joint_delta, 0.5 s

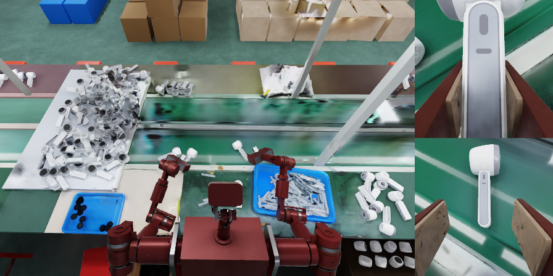R joints 161 -91 -82 -67 19 79 -35, 627 -225 108, 59 35 -73, 50 -86 -1, 46. L joints 24 102 -73 -76 -10 85 9, 574 215 79, 49 -32 -81, -55 -84 0, 21. Camera -115 45 1363, 57 2 -82, 1 -100 -1

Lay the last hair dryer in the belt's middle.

R500500500500500500500501 L324554569884401281527480
